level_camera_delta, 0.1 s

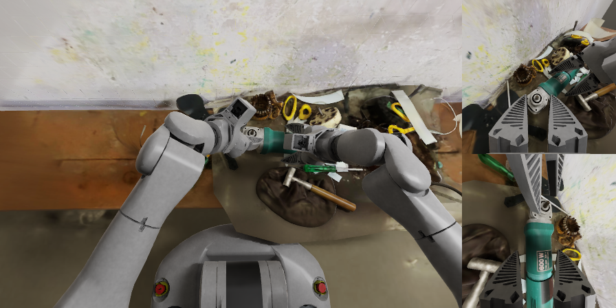R 186 707 297, -26 88 40, 10 -38 92, 97. L 68 645 303, 46 79 41, 68 -1 -73, 58. Base. Camera 758, 1 94 35, 100 -2 0

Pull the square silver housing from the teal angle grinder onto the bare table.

R499501503501500500458 L502504502500500500499 B500500500
